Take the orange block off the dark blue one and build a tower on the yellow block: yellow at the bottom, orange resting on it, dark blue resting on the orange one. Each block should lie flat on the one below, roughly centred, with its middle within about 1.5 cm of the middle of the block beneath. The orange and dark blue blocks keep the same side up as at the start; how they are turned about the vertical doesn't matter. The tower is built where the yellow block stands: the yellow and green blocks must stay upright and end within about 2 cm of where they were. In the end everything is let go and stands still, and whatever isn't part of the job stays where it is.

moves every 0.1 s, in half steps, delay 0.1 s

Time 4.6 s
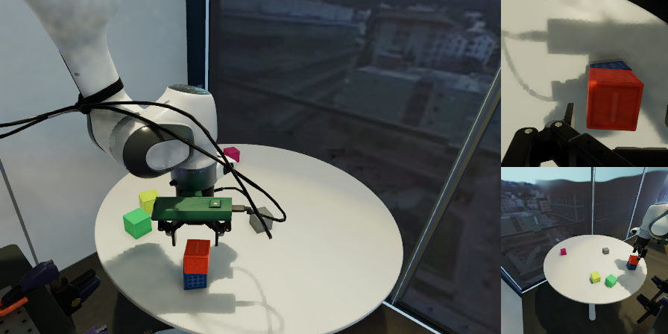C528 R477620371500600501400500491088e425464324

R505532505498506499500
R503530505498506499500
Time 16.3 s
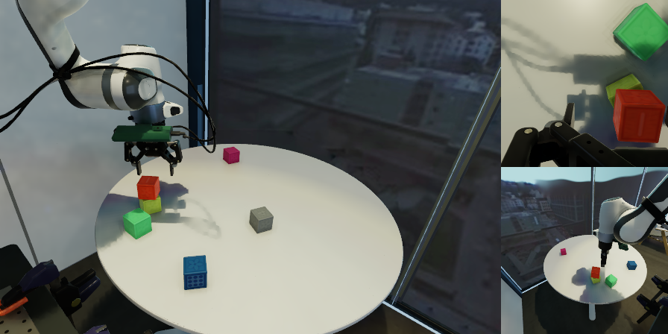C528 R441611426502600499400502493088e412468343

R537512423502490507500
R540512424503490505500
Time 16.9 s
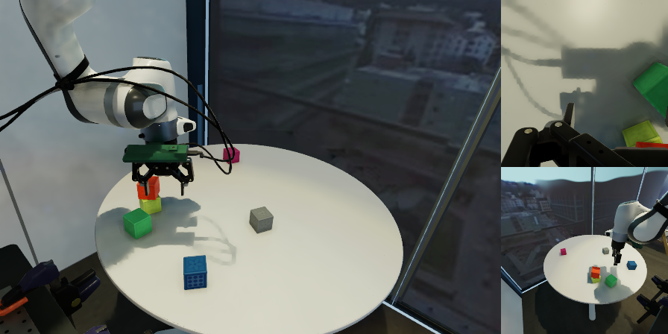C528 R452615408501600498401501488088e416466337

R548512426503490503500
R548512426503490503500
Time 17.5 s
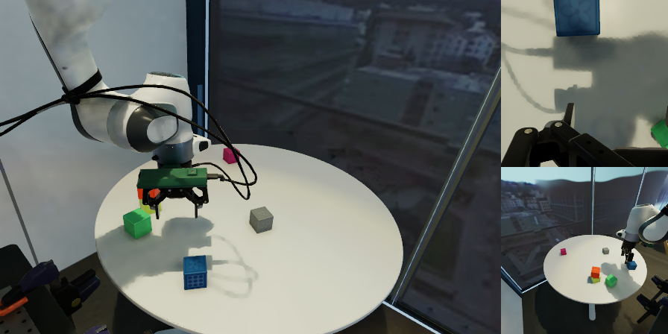C528 R464619390501600498401500483088e421465331

R550512433504490501500
R544512442504492501500
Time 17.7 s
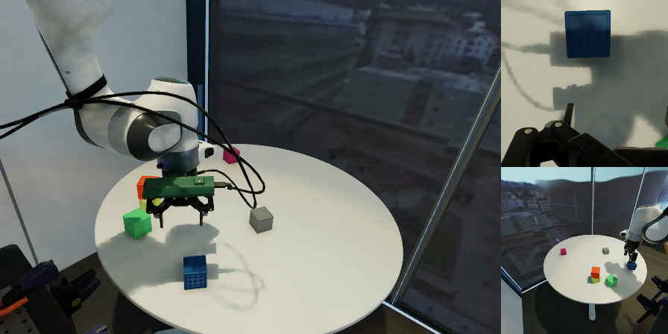C528 R468620384501600498402500482088e422465330

R536512454504492501500
R528510466504492501500
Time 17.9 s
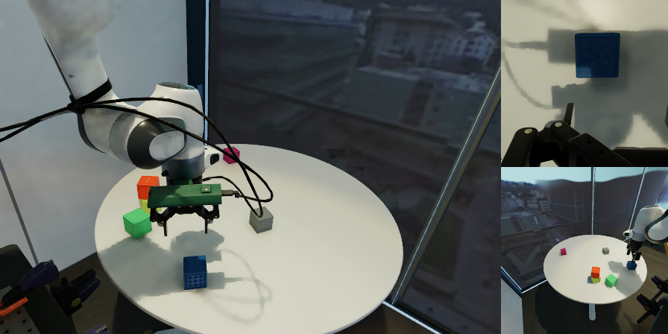C528 R471620379501600499402500481088e424465328

R524510476504494501500
R518510487504494501500
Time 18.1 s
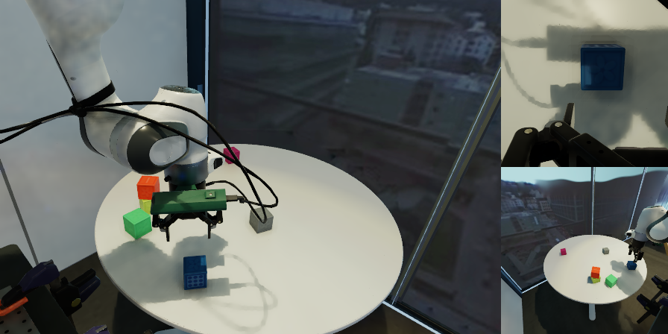C528 R473620376501600499402500480088e425465327

R515510490
R515510492
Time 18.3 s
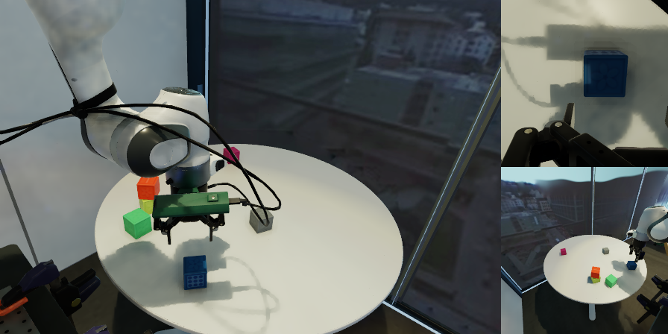C528 R474621375501600499402500480088e425465326

R515510490
R517512490
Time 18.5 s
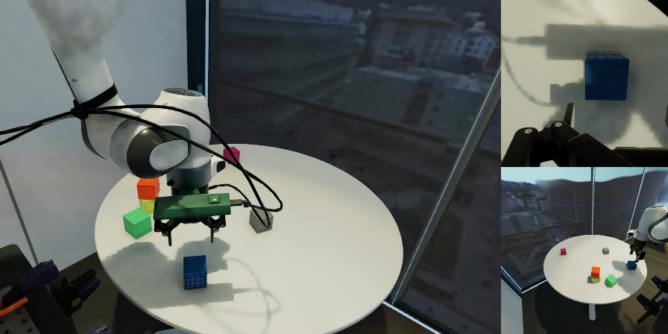C528 R474621374501600499402500479088e425465326

R518512488
R517512490
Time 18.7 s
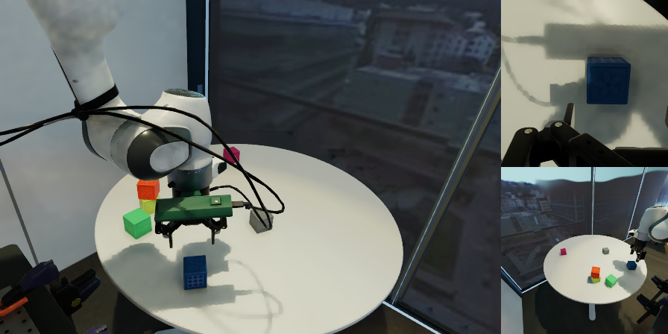C528 R475621373501600499402500479088e426465326

R514512496
R510512501
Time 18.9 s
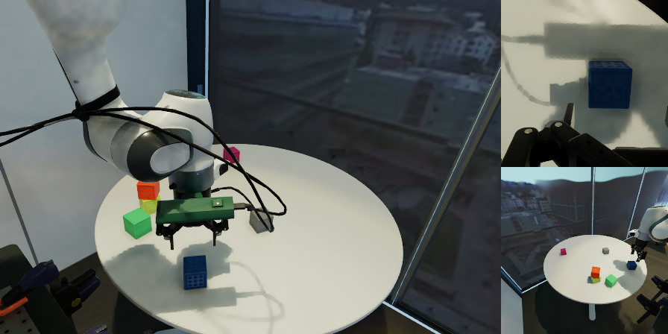C528 R476621371501600499402500479088e426465325

R507512504
R507512506
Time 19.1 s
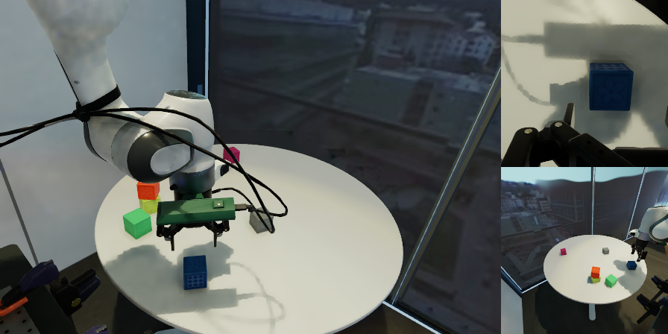C528 R476621371501600499402500479088e426465325

R505512504
R505508504
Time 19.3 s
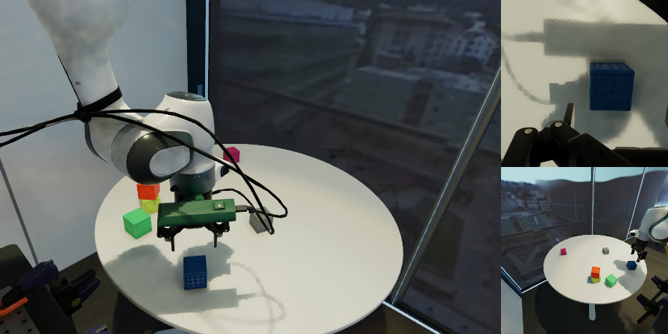C528 R476622371500600500402500478088e427465325

R505504504
R505500505
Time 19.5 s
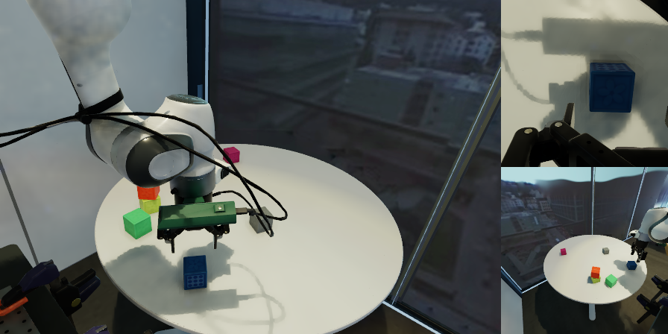C528 R477623371500600500402500478088e427466326

R505498505
R503498505
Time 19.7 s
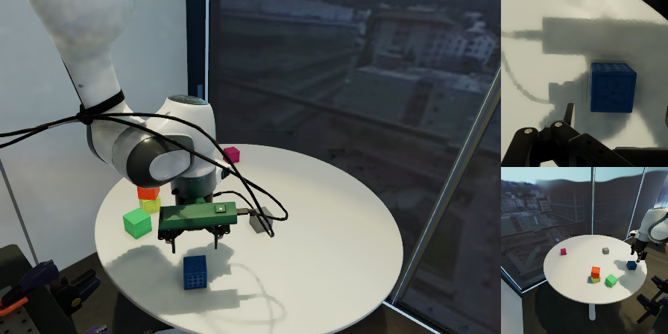C528 R477622372500600500402500478088e428466326

hold
hold
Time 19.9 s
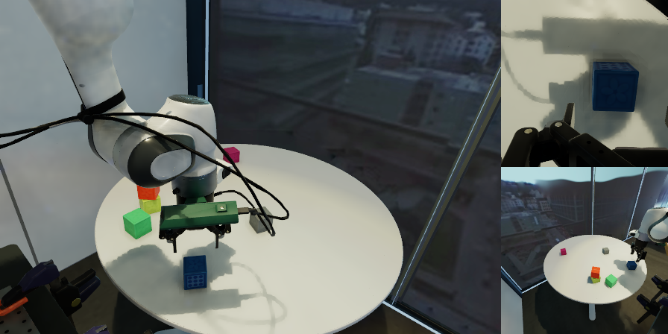C528 R477622372500600501402501478088e428466326

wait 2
R494522498
R492542498498502501500
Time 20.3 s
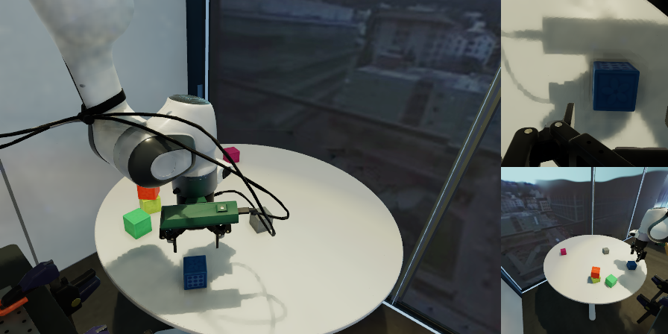C528 R477623372500600500402500478088e428466326

R492562500
R498568501
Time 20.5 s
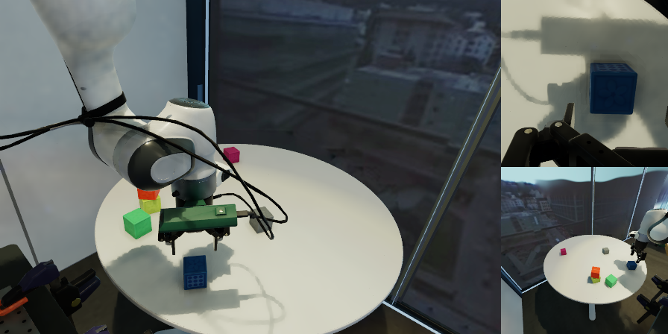C528 R476626371499600500403499478088e430468327

R501566502501504498500
R503556503
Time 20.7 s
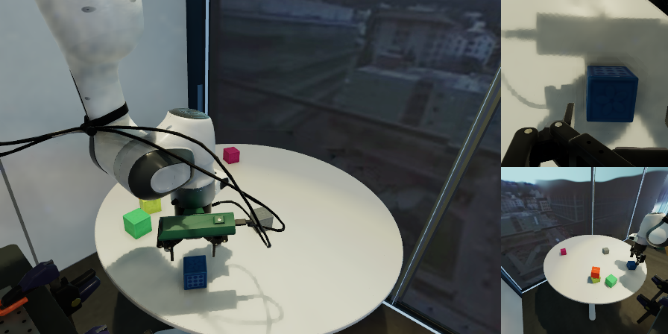C528 R475631371498600500403498478088e433471330

R506538502
R508528502
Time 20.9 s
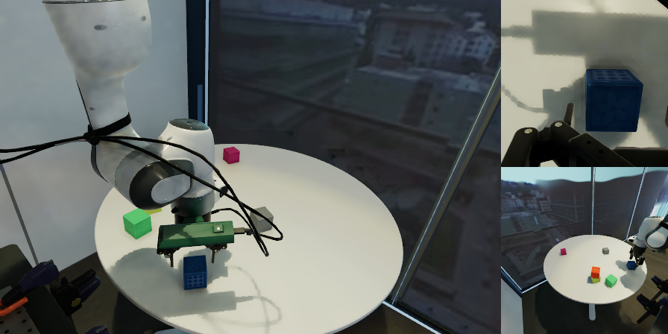C528 R475635371498600500402498478088e435473332

R507522504
R505520504
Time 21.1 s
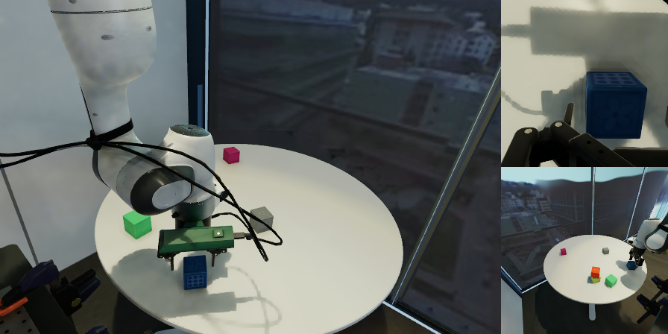C528 R476636371498600500402498478088e436475333

R503520503
R504518501
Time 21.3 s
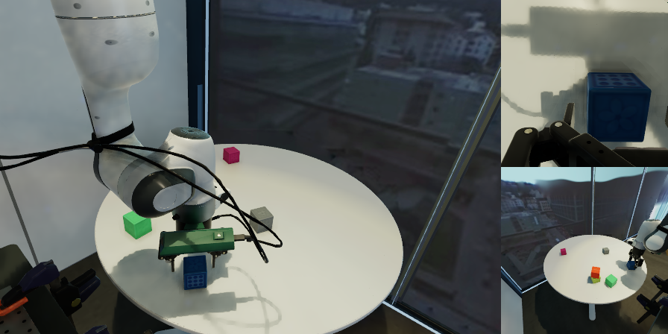C528 R476638371498600500402498478088e437476333

R504516501
R506512502
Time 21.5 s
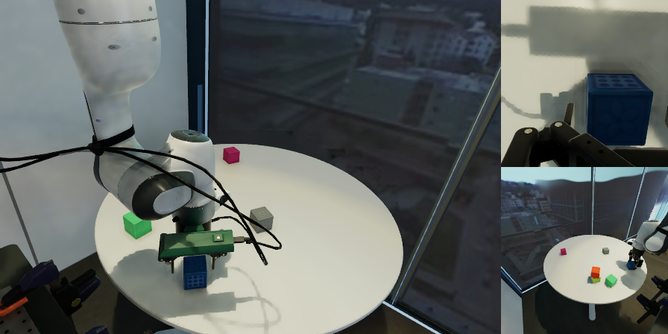C528 R475639371498600500402498478088e438477334

R506508502
R504506501
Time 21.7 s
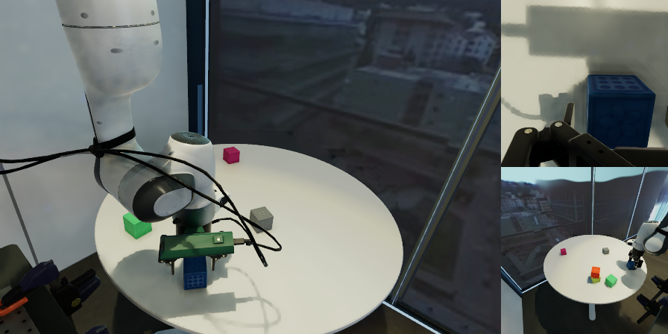C528 R476640371498600500402498478088e438477334

R504504501
R504502501
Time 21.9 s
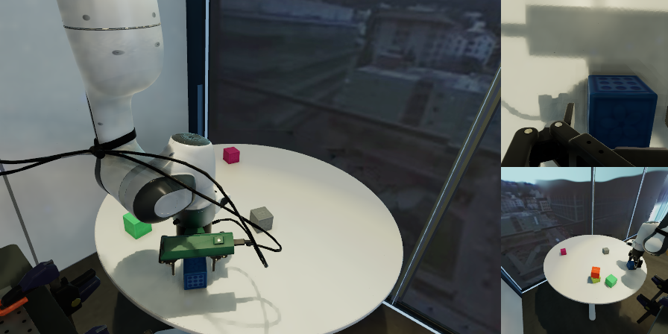C528 R476640371498600500402498478088e438478335

R504502501
hold
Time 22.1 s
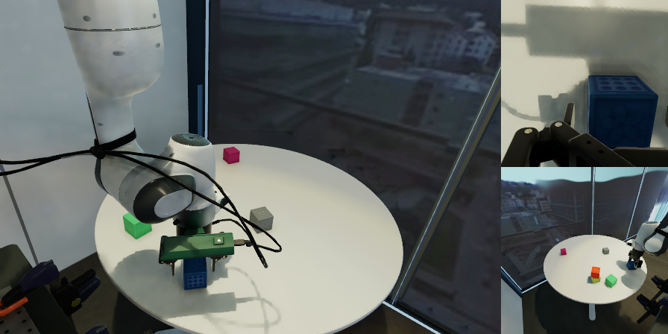C528 R476640372498600500402499478088e438478335

R502502501499502498460
R500502500499502498460
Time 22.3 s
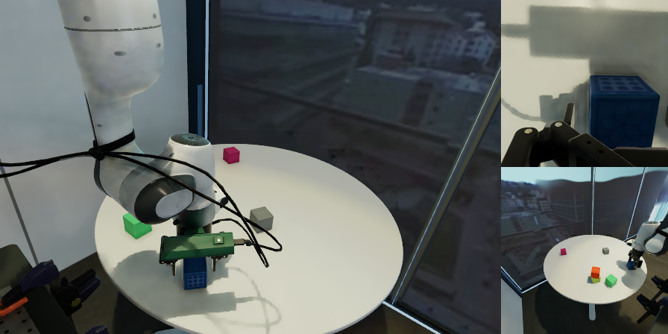C528 R476640372499600500402499479085e438478335

R500502500499502498460
R500502500500502500460
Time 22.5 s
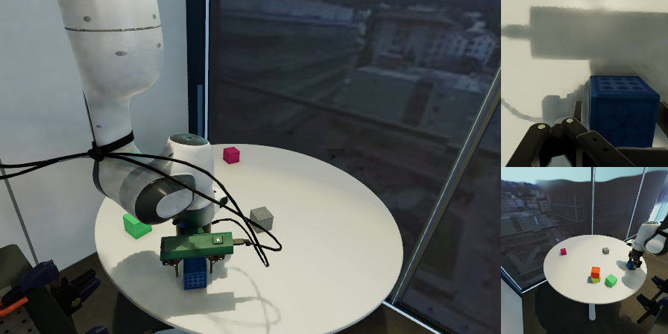C528 R476641372500600500402500479064e438478336

R500502500500500500460
R501500498500500500460
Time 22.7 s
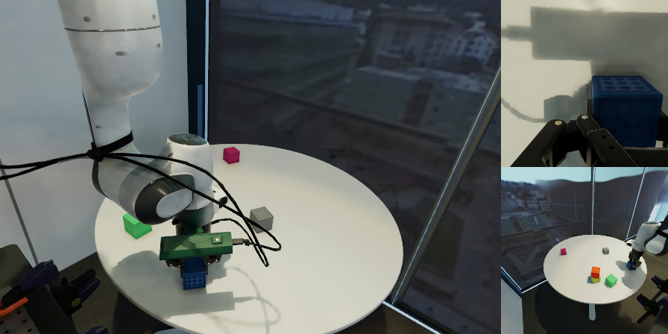C528 R476641372500600500402500480044e438478336

R501500498500500500460
R501500498500500500460
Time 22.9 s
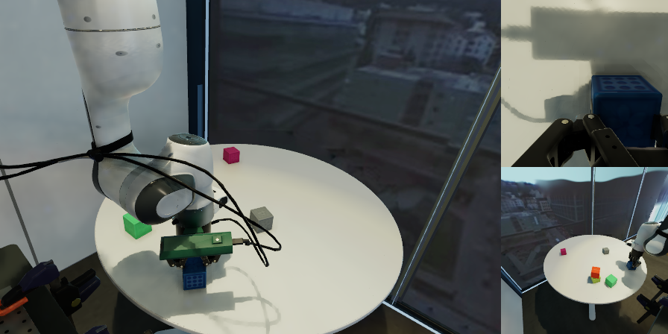C528 R476641372500600500402500480044e438478336

R498478499500500500460
R498456499
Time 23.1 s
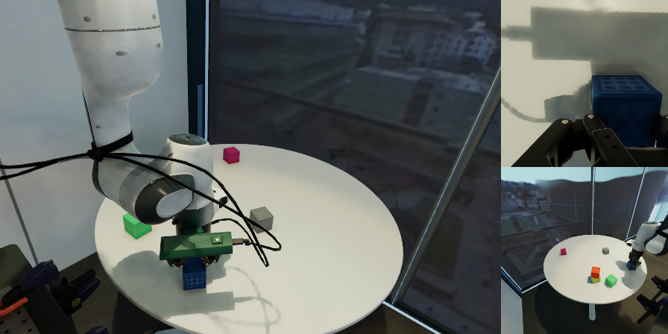C528 R476641372500600500402500480044e438478336

R487420515
R473386530
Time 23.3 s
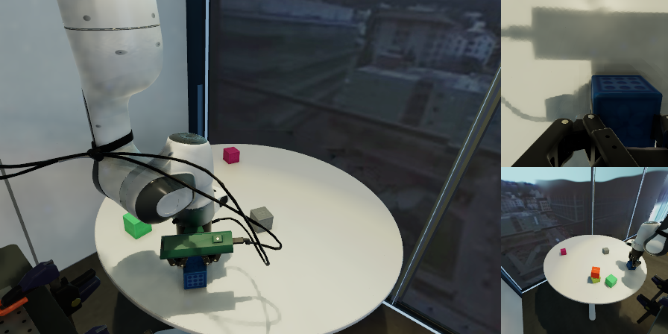C528 R477639373501600500402501479044e436476335

R454384545
R437396553
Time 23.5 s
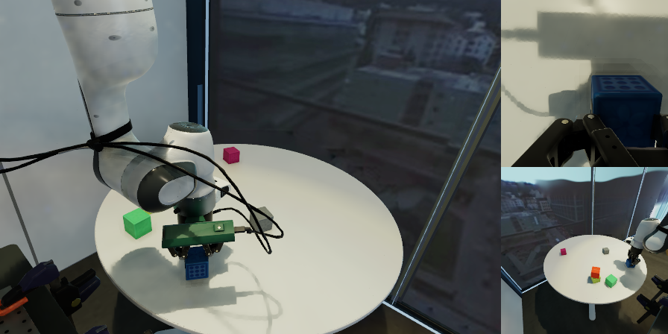C528 R476632377501600501402502479044e433473334

R429416552
R424434553
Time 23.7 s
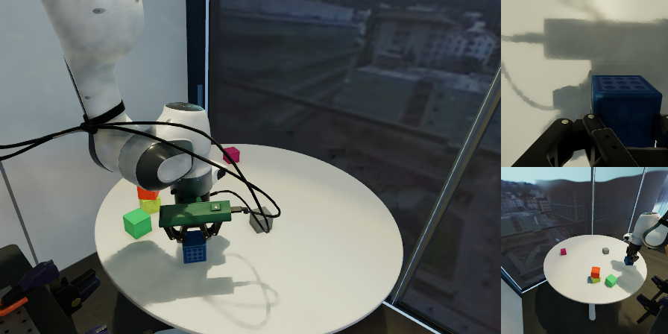C528 R473625383502600501402502478044e428469332

R425444558496502505490
R427448558496502505490
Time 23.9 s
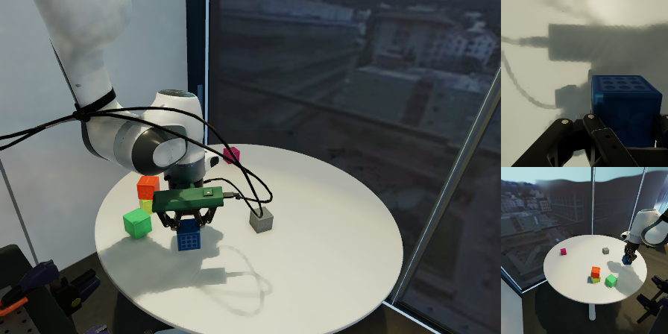C528 R468622388502600501402502478044e424467333

R433448560
R436448565
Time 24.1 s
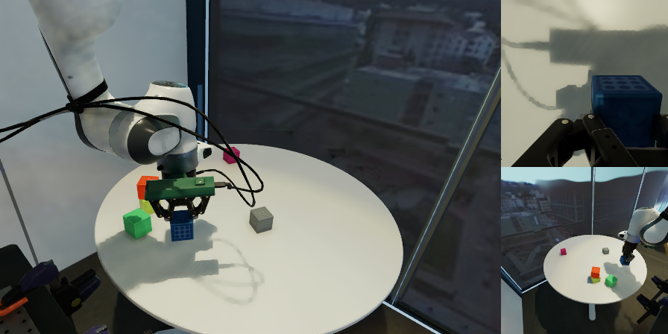C528 R463620393501600501402501478044e421466333

R438448565
R437448567
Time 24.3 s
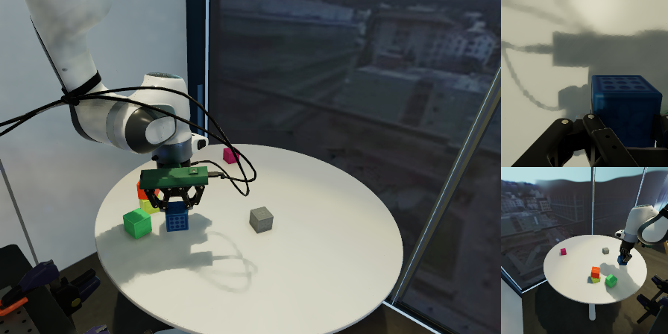C528 R459617398501600501402501478044e419465334

R437448567
R437448567
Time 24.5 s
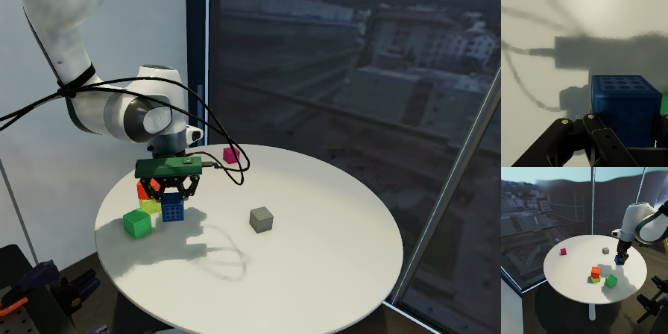C528 R455614404501600501402501478044e417465334

R437452567
R437454569
